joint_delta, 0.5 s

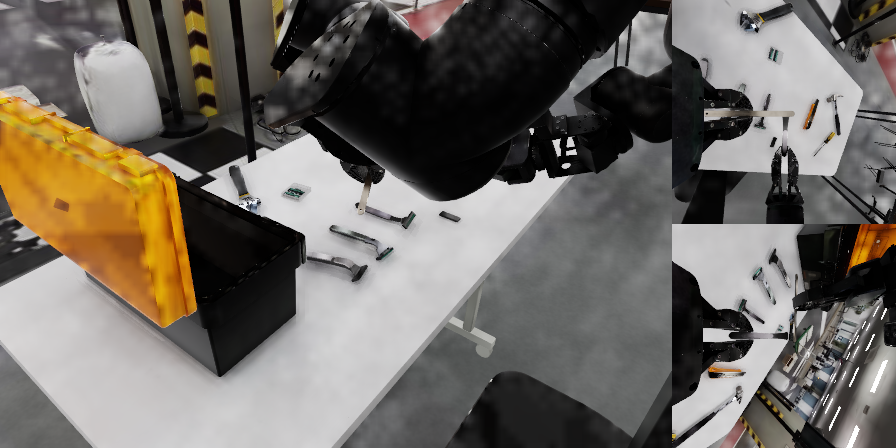R joints 16 -35 51 -108 1 12 -41, 312 -85 114, 91 19 -37, 35 -83 43, 15. L joints -26 38 -48 -111 15 59 -39, 376 52 137, 8 -55 -83, -93 -33 13, 12. Camera -36 663 544, 51 -65 -57, -79 -62 0

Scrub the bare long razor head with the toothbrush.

R500500500500500502499485 L495480489510490506510496
